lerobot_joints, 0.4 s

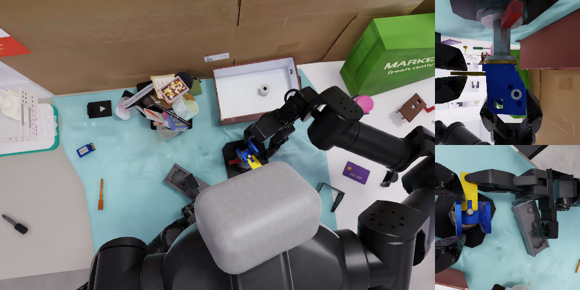R joints -34 -52 52 -130 3 33 81, 268 -79 151, -28 43 -86, 87 49 -3, 52. L joints 23 32 -44 -108 88 8 -25, 192 -97 118, 49 -87 2, -1 1 100, 6. Camera 139 44 1116, 16 -2 -99, -12 -99 0
{"right_j1.pos": -33.7, "right_j2.pos": -52.5, "right_j3.pos": 52.5, "right_j4.pos": -129.8, "right_j5.pos": 3.0, "right_j6.pos": 33.4, "right_j7.pos": 81.0, "right_grip.pos": 57, "left_j1.pos": 23.4, "left_j2.pos": 32.2, "left_j3.pos": -43.8, "left_j4.pos": -108.2, "left_j5.pos": 87.7, "left_j6.pos": 8.1, "left_j7.pos": -24.6, "left_grip.pos": 6}

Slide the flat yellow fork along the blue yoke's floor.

{"right_j1.pos": -33.7, "right_j2.pos": -52.5, "right_j3.pos": 52.5, "right_j4.pos": -129.8, "right_j5.pos": 3.0, "right_j6.pos": 33.3, "right_j7.pos": 81.0, "right_grip.pos": 13, "left_j1.pos": 22.7, "left_j2.pos": 32.6, "left_j3.pos": -43.2, "left_j4.pos": -108.2, "left_j5.pos": 88.6, "left_j6.pos": 8.6, "left_j7.pos": -24.5, "left_grip.pos": 0}
